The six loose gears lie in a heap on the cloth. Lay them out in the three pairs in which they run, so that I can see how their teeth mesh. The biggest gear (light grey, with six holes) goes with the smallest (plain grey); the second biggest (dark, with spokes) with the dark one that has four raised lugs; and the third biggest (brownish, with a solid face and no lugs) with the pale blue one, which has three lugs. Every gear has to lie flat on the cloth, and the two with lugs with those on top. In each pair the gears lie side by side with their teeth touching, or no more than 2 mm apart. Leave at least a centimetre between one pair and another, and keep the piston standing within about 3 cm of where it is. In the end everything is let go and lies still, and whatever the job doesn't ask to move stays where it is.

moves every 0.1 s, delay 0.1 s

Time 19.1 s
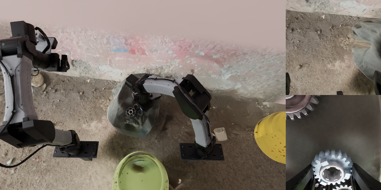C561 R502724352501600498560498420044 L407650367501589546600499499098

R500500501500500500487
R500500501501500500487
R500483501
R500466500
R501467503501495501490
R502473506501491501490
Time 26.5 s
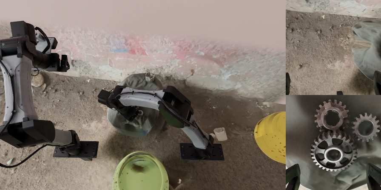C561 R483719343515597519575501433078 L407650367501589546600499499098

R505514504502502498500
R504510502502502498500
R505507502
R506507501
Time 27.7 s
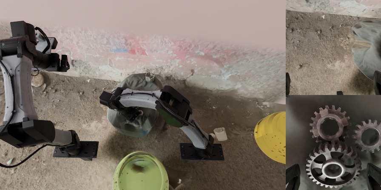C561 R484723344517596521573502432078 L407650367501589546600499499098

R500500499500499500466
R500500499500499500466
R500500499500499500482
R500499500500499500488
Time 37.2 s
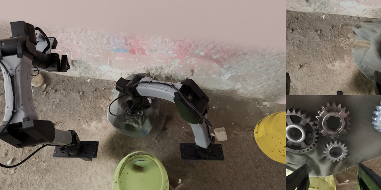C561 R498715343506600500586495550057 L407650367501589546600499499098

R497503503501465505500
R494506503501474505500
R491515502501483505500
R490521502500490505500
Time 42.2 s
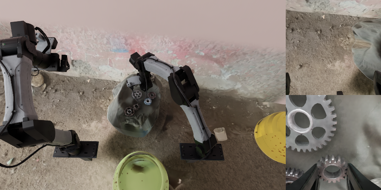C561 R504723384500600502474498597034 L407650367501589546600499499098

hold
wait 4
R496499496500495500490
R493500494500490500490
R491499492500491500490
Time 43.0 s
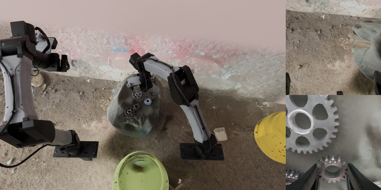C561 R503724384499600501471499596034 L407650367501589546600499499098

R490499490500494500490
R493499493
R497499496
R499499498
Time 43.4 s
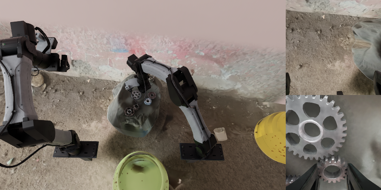C561 R501724382499600501466499594034 L407650367501589546600499499098

hold
hold
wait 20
R500498501501500500515
R500498501501500500515
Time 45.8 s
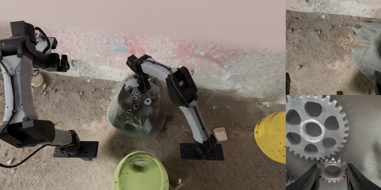C561 R501724381500600501466499594041 L407650367501589546600499499098

R500486501501500500512
R500474501
R506463501
R511455502
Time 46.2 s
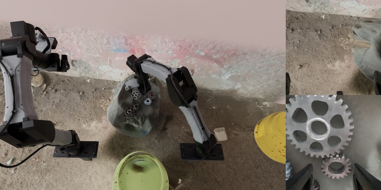C561 R501720380501600500466501594047 L407650367501589546600499499098

R530452498
R546452496
R561456494
R565460495
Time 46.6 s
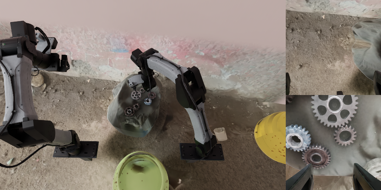C561 R512706377499600501467499594047 L407650367501589546600499499098

R549474496
R533487497
R517497499
R507502499
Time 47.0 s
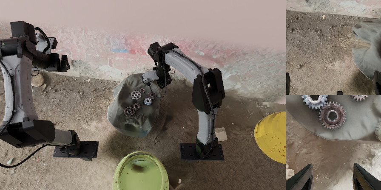C561 R525700376499600501467499594047 L407650367501589546600499499098

R503500502
R502499503
R502499503
R502499503
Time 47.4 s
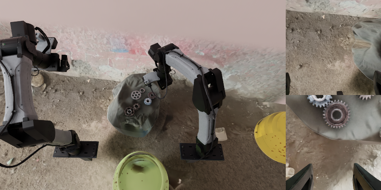C561 R525700375500600501466499594047 L407650367501589546600499499098

R502499503
R501499503
R501499503
R501499502
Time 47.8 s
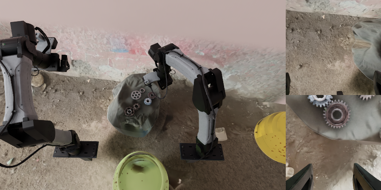C561 R526700375500600501465499594047 L407650367501589546600499499098

R501499502
hold
hold
hold
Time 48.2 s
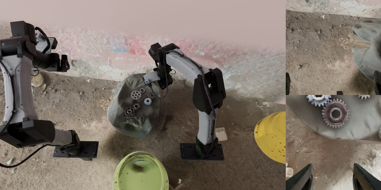C561 R526700376499600501466498594047 L407650367501589546600499499098

hold
hold
hold
hold
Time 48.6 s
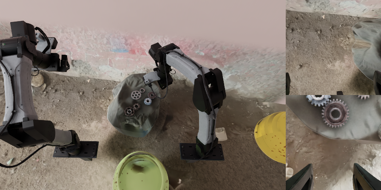C561 R526700376499600501466498594047 L407650367501589546600499499098

hold
hold
hold
hold
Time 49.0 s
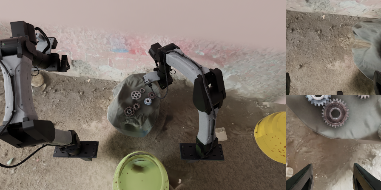C561 R526700376499600502466498594047 L407650367501589546600499499098

hold
hold
hold
hold
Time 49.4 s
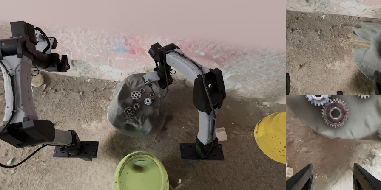C561 R526700376499600502466498594047 L407650367501589546600499499098

done
